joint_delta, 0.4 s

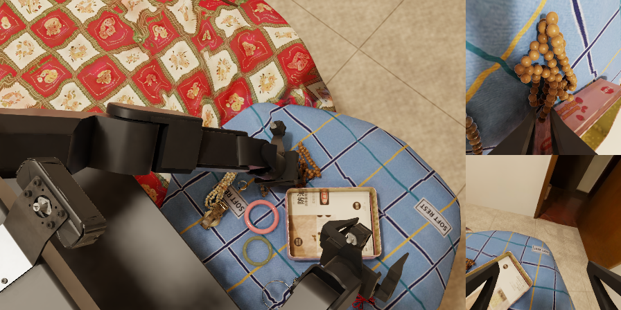R joints 4 11 5 -104 5 3 31, 441 -227 304, 93 1 -38, 13 -95 29, 100. L joints 35 6 -56 18 111 11 -14, 482 -13 27, 41 -42 -81, 57 -57 59, 15. Camera 137 -203 1285, 21 25 -95, 77 -64 0

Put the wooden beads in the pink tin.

R500500500500500500500499 L482465501593502552517494
